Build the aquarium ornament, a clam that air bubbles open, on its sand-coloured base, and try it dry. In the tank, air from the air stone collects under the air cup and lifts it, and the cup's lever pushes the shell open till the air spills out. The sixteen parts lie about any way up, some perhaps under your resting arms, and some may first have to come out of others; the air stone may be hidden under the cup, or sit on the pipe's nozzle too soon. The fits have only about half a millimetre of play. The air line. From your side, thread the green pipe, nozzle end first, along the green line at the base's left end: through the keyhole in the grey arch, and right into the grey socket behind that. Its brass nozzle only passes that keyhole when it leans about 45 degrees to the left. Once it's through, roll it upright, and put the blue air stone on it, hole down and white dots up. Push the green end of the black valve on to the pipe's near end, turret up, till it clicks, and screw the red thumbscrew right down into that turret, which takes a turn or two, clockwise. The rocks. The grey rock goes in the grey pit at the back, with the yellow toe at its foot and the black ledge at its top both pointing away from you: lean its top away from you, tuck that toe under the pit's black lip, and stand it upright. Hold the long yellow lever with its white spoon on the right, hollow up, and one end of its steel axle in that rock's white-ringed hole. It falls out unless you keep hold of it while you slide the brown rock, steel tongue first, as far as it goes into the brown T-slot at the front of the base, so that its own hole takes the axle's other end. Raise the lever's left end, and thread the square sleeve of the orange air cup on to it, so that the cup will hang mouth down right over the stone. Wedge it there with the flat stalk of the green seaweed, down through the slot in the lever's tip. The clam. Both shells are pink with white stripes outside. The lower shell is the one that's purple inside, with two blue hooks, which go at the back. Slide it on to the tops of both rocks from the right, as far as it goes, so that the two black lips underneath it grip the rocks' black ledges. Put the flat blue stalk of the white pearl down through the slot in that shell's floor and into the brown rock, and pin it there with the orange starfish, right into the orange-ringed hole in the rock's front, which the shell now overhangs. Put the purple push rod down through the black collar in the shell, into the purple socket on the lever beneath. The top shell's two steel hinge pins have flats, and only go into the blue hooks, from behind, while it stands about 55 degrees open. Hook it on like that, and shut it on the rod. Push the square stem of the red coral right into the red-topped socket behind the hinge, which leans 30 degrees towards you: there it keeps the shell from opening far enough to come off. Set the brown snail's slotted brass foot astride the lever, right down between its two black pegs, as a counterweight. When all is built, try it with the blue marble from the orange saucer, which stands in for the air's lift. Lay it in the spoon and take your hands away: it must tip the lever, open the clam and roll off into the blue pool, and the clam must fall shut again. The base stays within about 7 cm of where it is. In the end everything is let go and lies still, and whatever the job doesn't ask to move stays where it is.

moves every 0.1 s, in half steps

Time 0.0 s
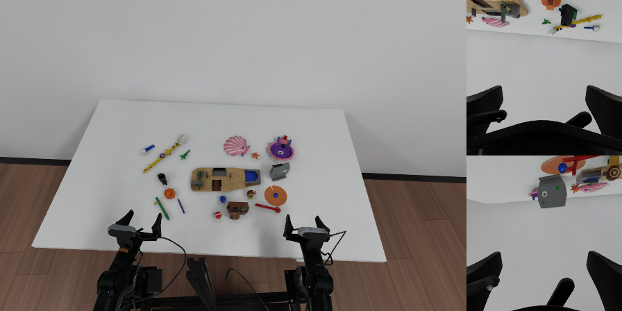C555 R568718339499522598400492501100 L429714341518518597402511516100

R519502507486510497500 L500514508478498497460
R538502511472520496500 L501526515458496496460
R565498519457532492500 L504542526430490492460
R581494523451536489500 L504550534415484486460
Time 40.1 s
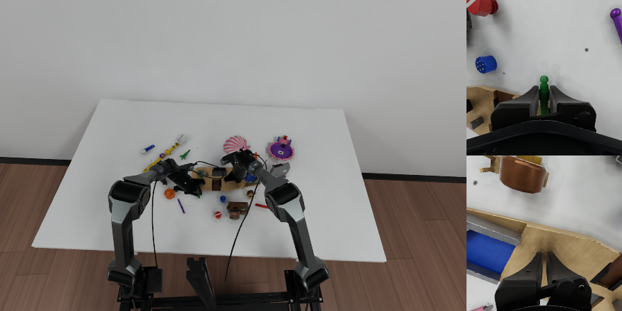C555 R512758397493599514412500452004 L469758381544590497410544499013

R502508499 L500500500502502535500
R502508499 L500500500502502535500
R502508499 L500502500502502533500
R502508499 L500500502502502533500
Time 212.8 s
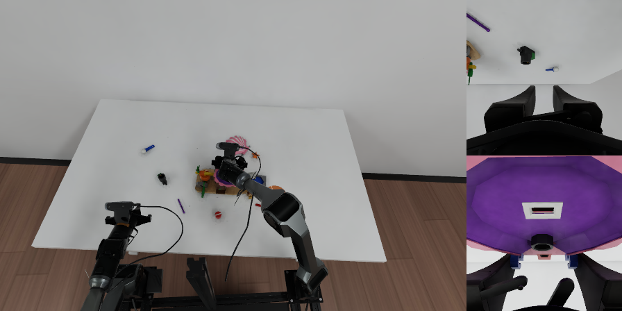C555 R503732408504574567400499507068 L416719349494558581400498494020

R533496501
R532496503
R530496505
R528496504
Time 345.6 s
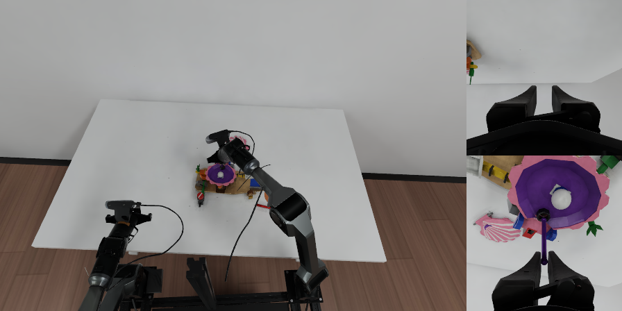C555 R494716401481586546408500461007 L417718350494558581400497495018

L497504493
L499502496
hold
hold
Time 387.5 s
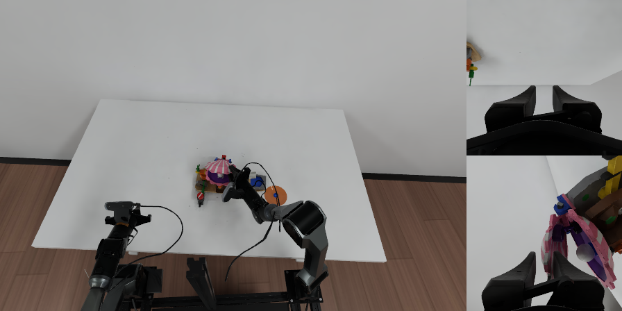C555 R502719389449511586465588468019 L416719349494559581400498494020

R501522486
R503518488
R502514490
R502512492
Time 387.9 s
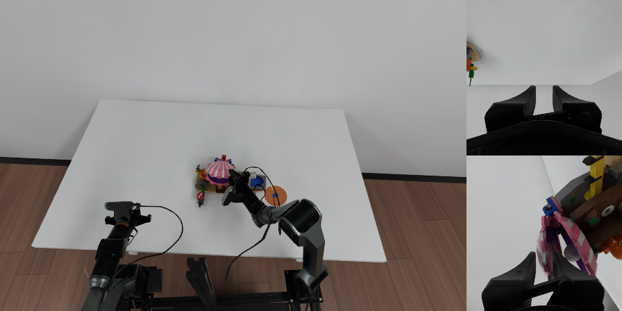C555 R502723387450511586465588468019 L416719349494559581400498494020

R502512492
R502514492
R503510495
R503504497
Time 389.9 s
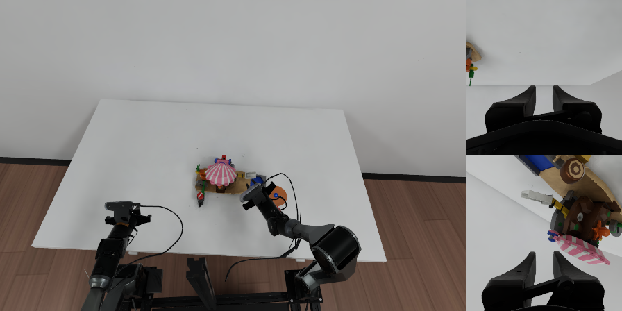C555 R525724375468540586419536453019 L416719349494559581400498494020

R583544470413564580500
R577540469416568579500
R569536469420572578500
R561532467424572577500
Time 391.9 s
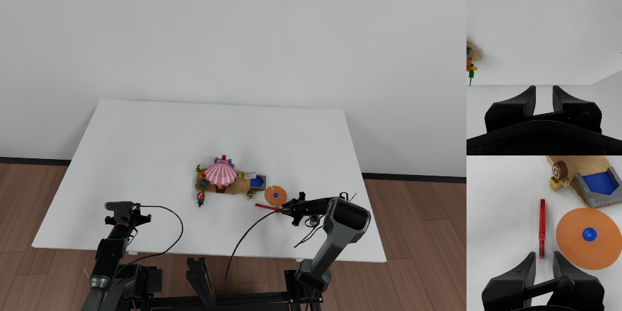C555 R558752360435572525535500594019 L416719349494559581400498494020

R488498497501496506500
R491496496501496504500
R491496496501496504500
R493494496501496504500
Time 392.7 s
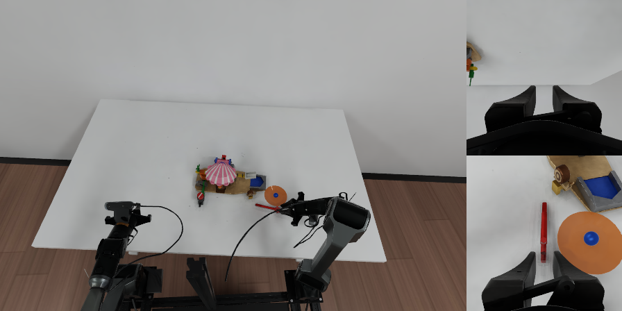C555 R557751359434571524534500594019 L416719349494559581400498494020

hold
hold
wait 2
R494506501
R489512504
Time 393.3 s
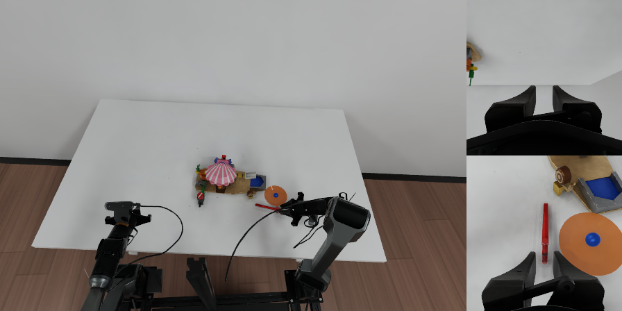C555 R556751359433570524534500594019 L416719349494559581400498494020

R486514505
R492512506
R494512507
R496514507
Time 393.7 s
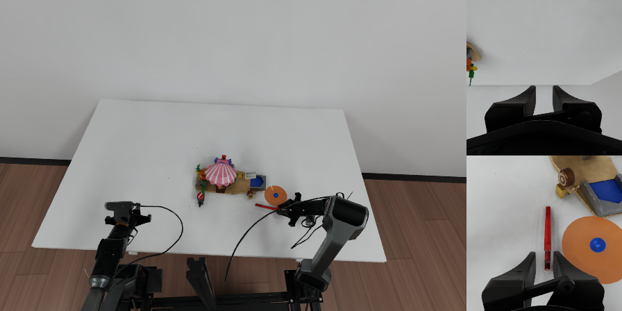C555 R554753359432569523533501594019 L416719349494559581400498494020

R494516509
R494516509
R496512507
R501508504
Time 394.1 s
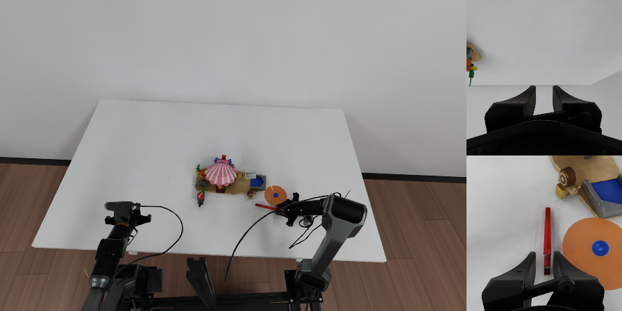C555 R552754360432569523533501594019 L416719349494559581400498494020

R503506503501502496495
R503506503501502496495
R505506503501502496492
R505504503501502496493
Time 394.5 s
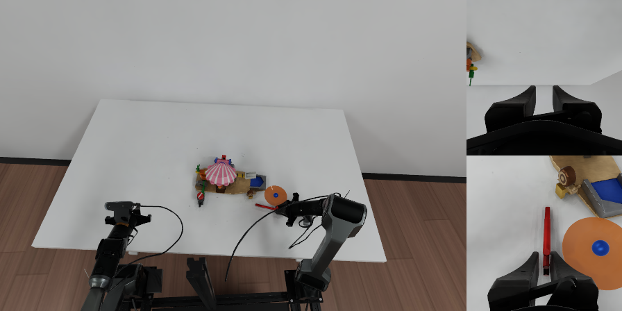C555 R553755360432570524533500594011 L416719349494559581400498494020

R503504503500502498494
R501502502500502498495
R500502500500500500495
R500502500500500500495
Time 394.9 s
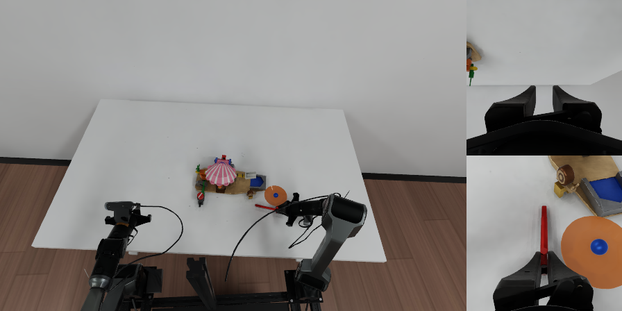C555 R553755360433570524534500594006 L416719349494559581400498494020

R502502500500500498495
R502502500500500500506
hold
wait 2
R499470504503496497500
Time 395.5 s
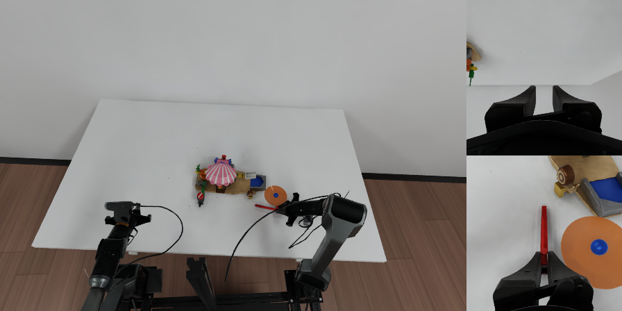C555 R553755360433570524534500594006 L416719349494559581400498494020

R497440505508492494500
R487416520529472482500
R477406529550452473500
R465402535564436466500
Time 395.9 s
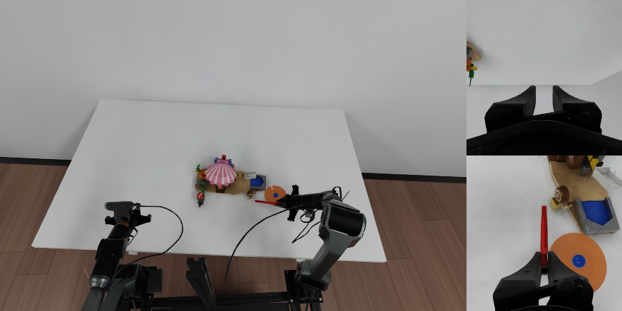C555 R552746363437573526524485596006 L416719349494559581400498494020

R459400535571430461500
R457398535571430459500
R456398537574430458500
R456400539572430457500
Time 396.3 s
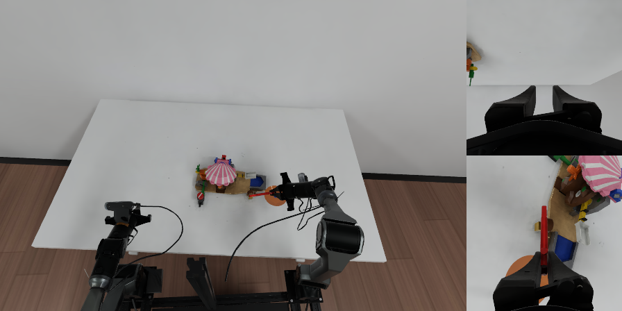C555 R544730370442575532475446581006 L416719349494559581400498494020

R454402538572430457500
R452402538572430455500
R450404538572428455500
R446408539573428453500
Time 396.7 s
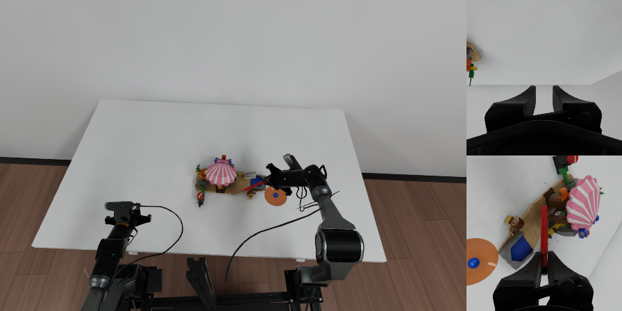C555 R535716376444575537436433539006 L416719349494559581400498494020

R443412540573428453500
R441416540573426451500
R437420541574426450500
R435434542572424447500
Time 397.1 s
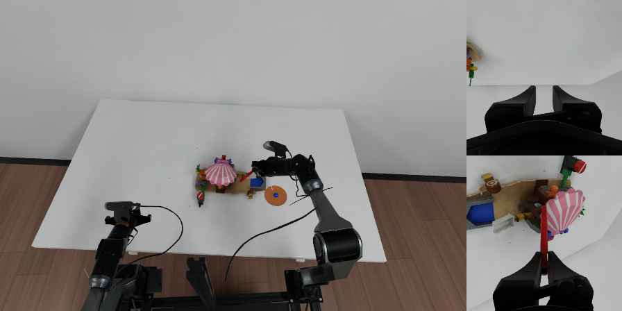C555 R524705382446573542416448483006 L416719349494559581400498494020

R432444544570424447500
R432458546569424444500
R430466545569424442500
R427482547567424442500
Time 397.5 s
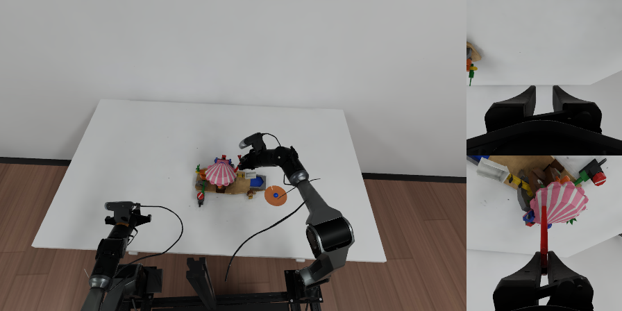C555 R512701389448574544426487434006 L416719349494559581400498494020

R427492547565424441500
R428504545561426440500
R430512545559428442500
R439518539551438448500
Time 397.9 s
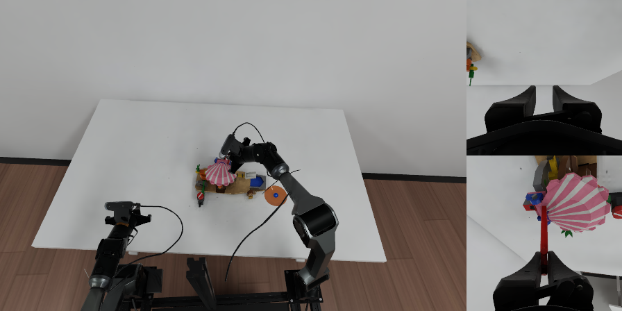C555 R500706395453576544463529411006 L416719349494559581400498494020

R448520537545446455500
R466524531532464470500
R478528526523476483500
R492522517511490490500
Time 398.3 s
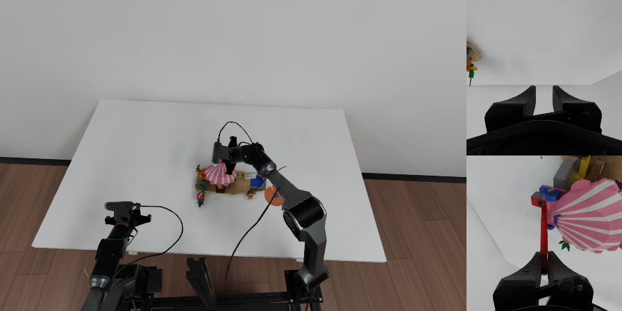C555 R494712399455577546489546412006 L416719349494559581400498494020

R498504510507496496500
R499492504
R499490504
R499490504
R500490502
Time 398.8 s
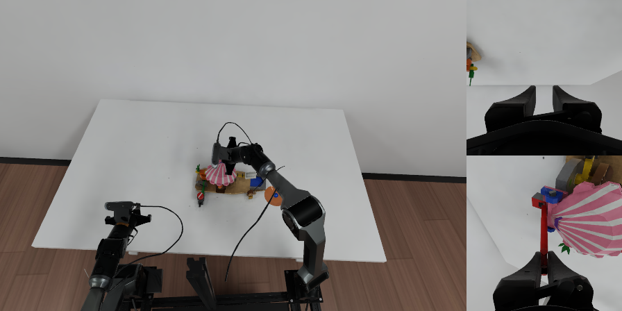C555 R493713400455577546490547412006 L416719349494559581400498494020

R501490502
R501492502
R501492504
R501492502
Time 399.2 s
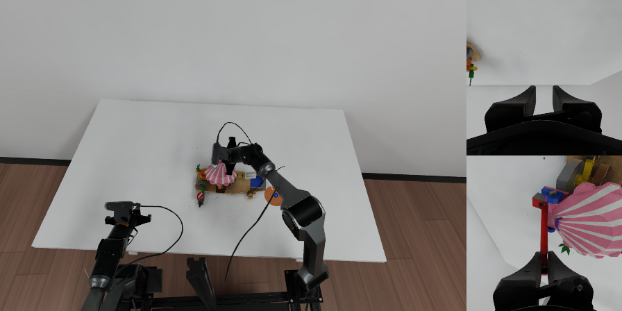C555 R493713400456577547491548413006 L416719349494559581400498494020

R500492502
R500494502
R500494502
R500496500
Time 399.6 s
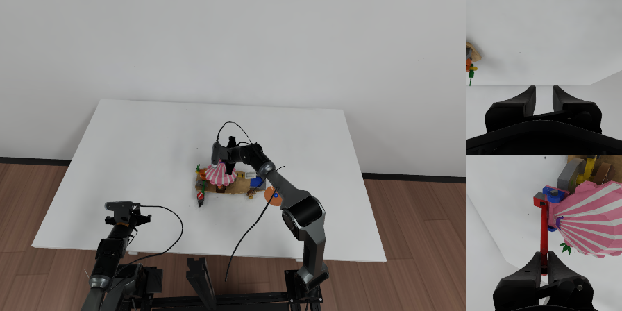C555 R493713400456576547491548413006 L416719349494559581400498494020

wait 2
R503496503504500501500
R507496506506498499500
R507504506
R507512504
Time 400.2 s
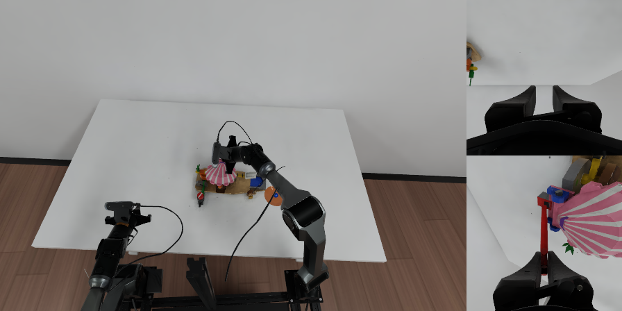C555 R494712401455575549491550414006 L416719349494559581400498494020

R506518501
R504516501
R504514501
R503514503
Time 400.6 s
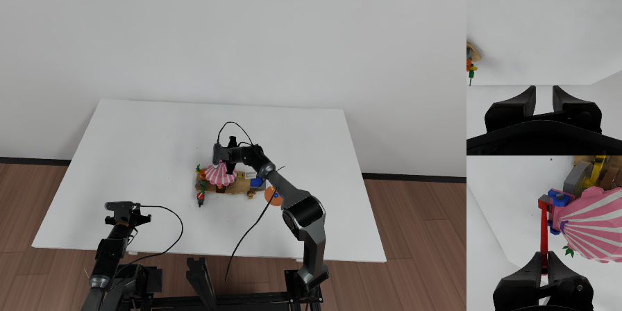C555 R494713401456575550492552415006 L416719349494559581400498494020

R503518507
R503518505
R501516502
R502514500
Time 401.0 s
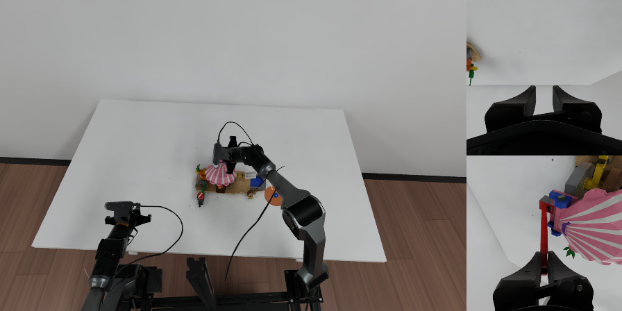C555 R494714402456574550492552415006 L416719349494559581400498494020

R502514500
R502514500
R502514500
R502514500
R502512499
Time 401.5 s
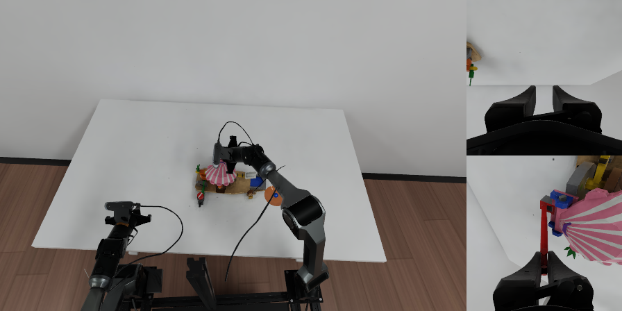C555 R494714402455574550491552415006 L416719349494559581400498494020

R500512498
R501512496
R501510496
R501510496
R501510496
R501510496
R501510496
R501508496
R501508496
R501508496
R500508498
R500508498
R501506496
R500506498
R500506498
R500506498
R500506498
R499498494
R496488489
R495482486
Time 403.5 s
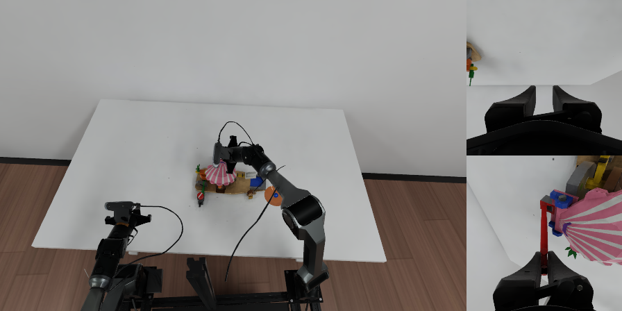C555 R494714403455574550490552415006 L416719349494559581400498494020

R495474486
R497474487
R496476489
R496476491
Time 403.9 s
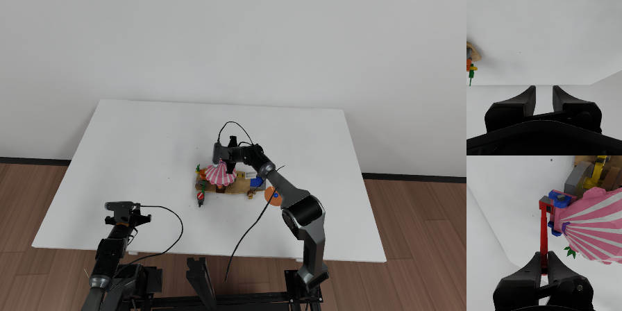C555 R494714402456575550490551415006 L416719349494559581400498494020

R496476491
R496476491
R496476491
R497476495
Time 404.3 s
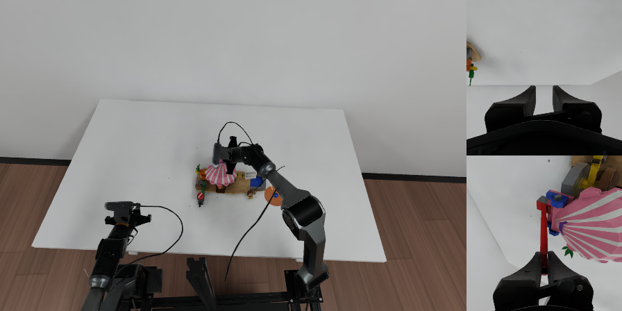C555 R494714401456576548491550414006 L416719349494559581400498494020

R496478499
R497480503
R497482505
R499484506
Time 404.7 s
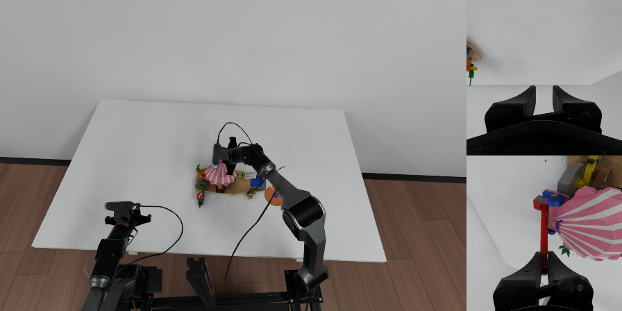C555 R494713400457577547492549413006 L416719349494559581400498494020

R499484506
R499484506
R498488508
R498490508
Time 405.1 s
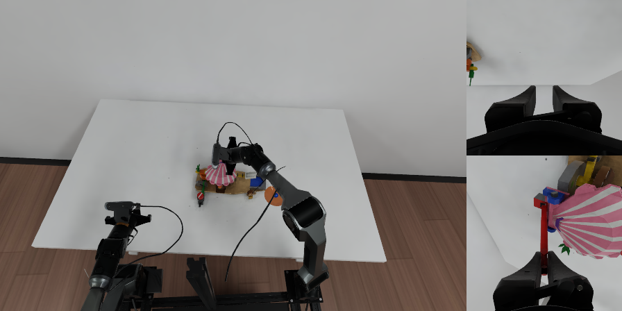C555 R494713400456576547492549413006 L416719349494559581400498494020

R501492506
R501492506
R501494506
R501498504
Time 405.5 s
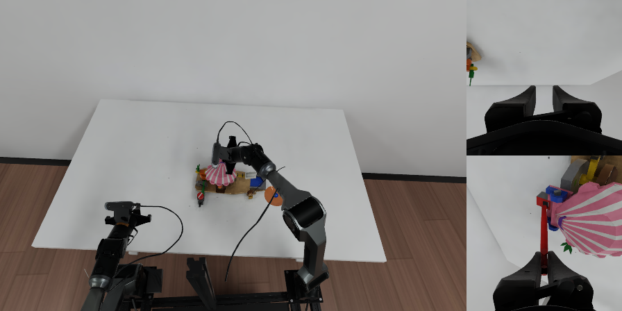C555 R494712400456575548492550414006 L416719349494559581400498494020

hold
hold
hold
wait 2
R503504503498498500500
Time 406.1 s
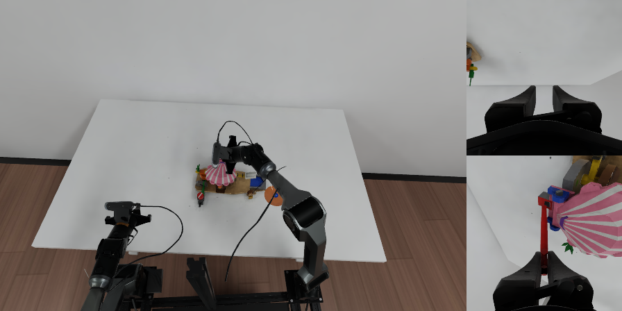C555 R494712401456575549492551414006 L416719349494559581400498494020

R503510503
R502516500
R499522498
R499528498
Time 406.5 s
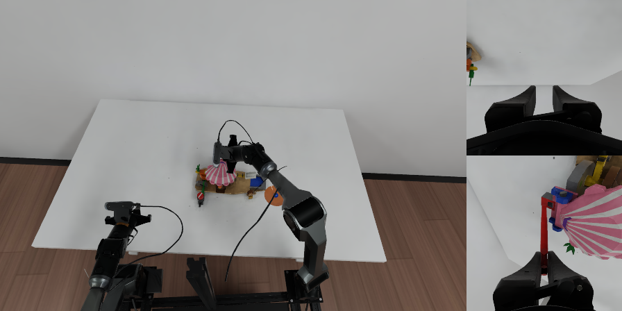C555 R494711401455574549493552415006 L416719349494559581400498494020

R499528498
R499528498
R500526502
R501526504
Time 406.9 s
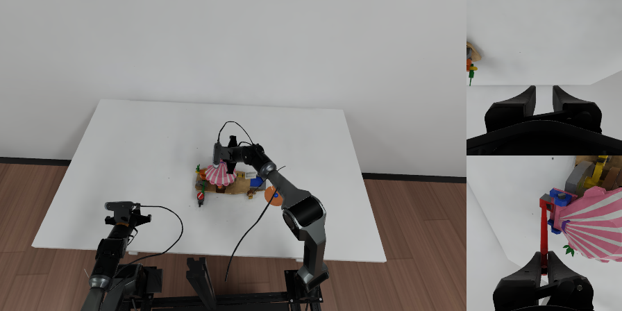C555 R494713402455575549492552415006 L416719349494559581400498494020

R501524504
R500518502
R500516500
R500516498
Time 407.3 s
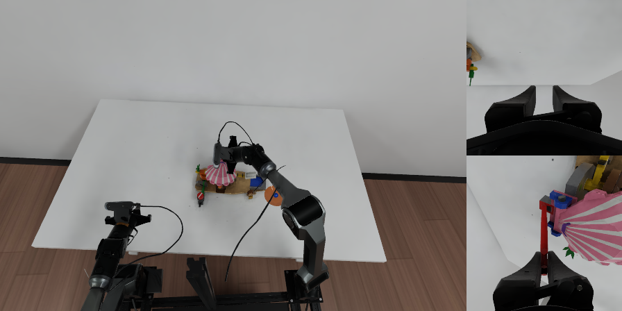C555 R494714402455575549493552415006 L416719349494559581400498494020

R499516498
R499516498
R499516498
R500514498
R501514496
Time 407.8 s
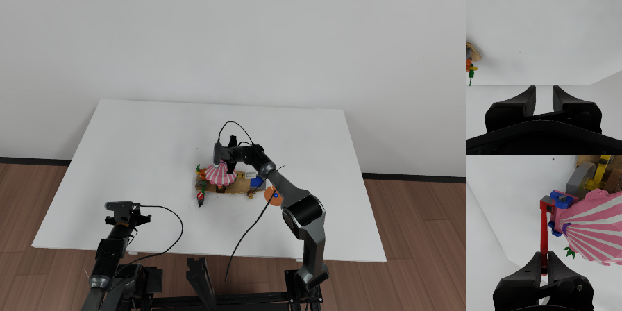C555 R494714403455574549492552415006 L416719349494559581400498494020

R501514496
R499514496
R501512496
R501512496
R501512496
R501510496
R501510496
R501510496
R501510496
R497500493
R495492488
R495484486
R497476485
R497478487
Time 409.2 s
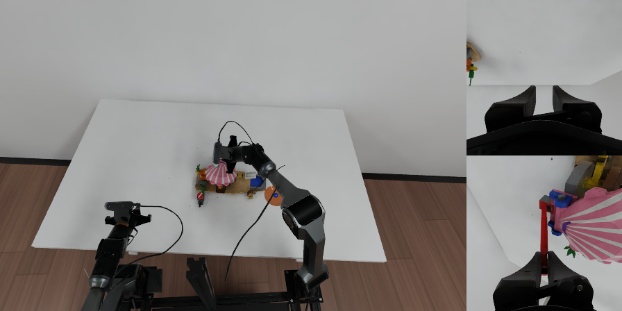C555 R494714402455575549491551414006 L416719349494559580400498494020

R496480489
R498480491
R498480491
R498480491
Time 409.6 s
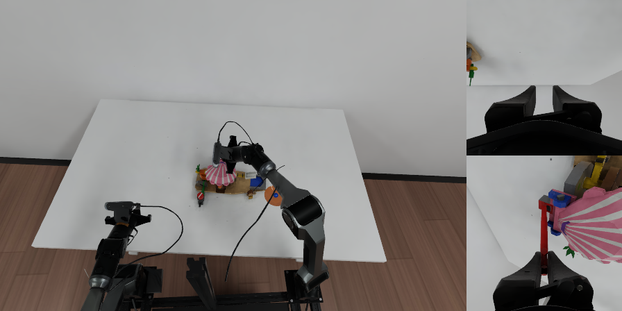C555 R494714402455575549491550414006 L416719349494559580400498494020

R498480491
R499480494
R500478500
R498478500
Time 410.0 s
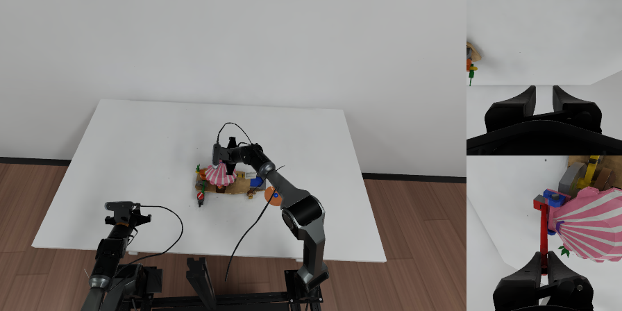C555 R494714400456577547493549413006 L416719349494559580400498494020

R498480501
R499484504
R499488506
R500490508
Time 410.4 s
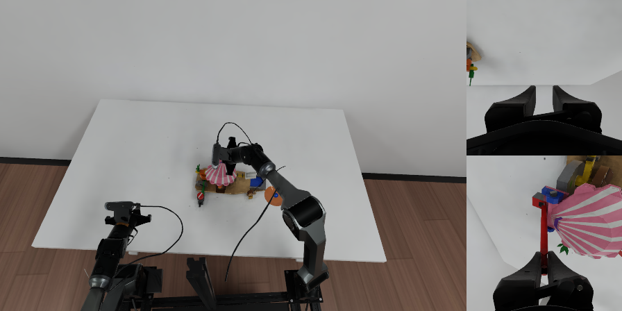C555 R494713399456577546493548413006 L416719349494559580400498494020

R500490508
R500492508
R501494506
R501496506
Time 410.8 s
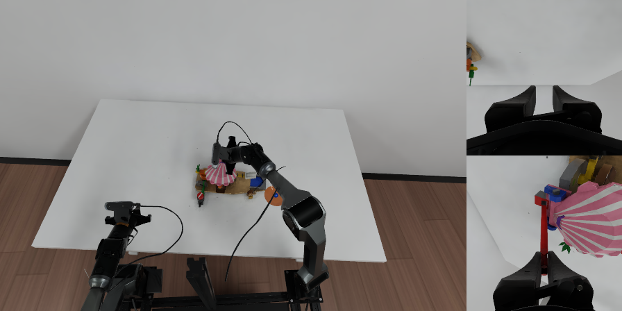C555 R493712400455576547493549413006 L416719349494559580400498494020

R501498504
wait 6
R498502500
R496504501
R498508501
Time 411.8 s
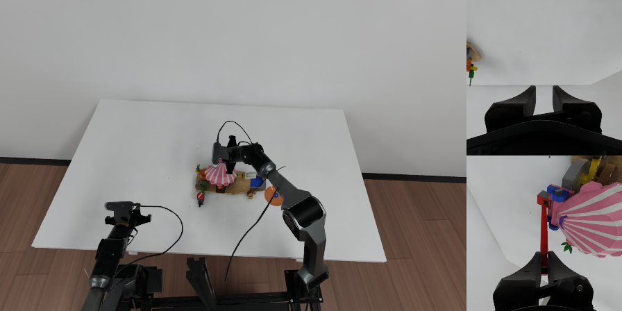C555 R494712400455575548492550414006 L416719349494559580400498494020

R498514501
R498520501
R500526500
R500528500
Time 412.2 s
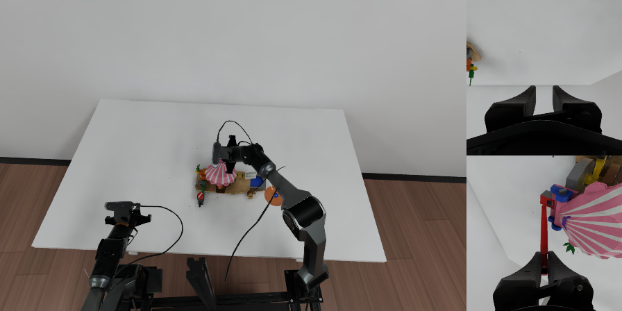C555 R493712401455574549492552415006 L416719349494559580400498494020

R502528499
R501526502
R503526507
R501524504
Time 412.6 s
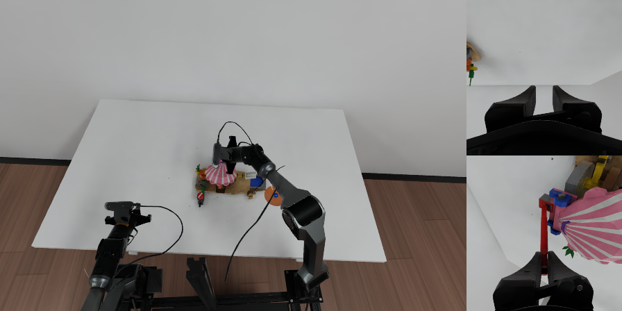C555 R494714402455575549493552415006 L416719349494559580400498494020

R500518502
R498516500
R498516500
R498516500
R498516500
R498516500
R500514500
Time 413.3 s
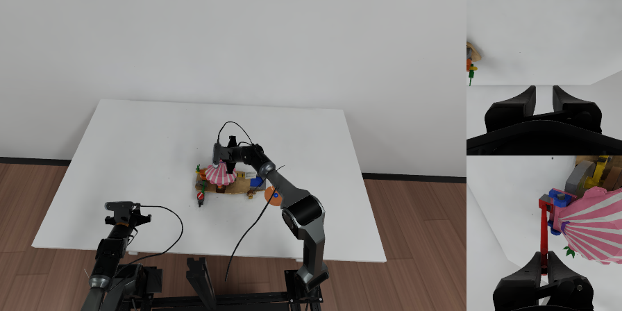C555 R494714402455574549492552415006 L416719349494559580400498494020

R500514498
R500514498
R500512498
R500512498
R503508497
R501504496496498499500
R501500494
R501496494496496499500
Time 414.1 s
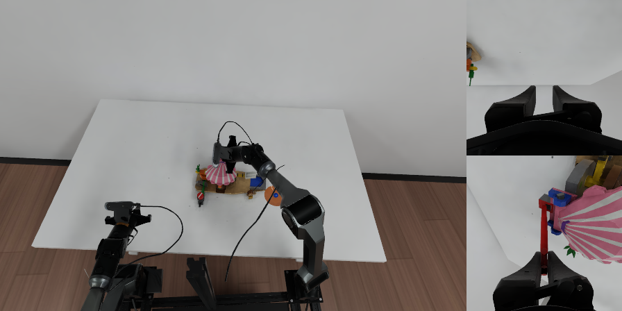C555 R494714403454574549492551414006 L416719349494559580400498494020

R501498488
R497500485
R498500483
R497500479
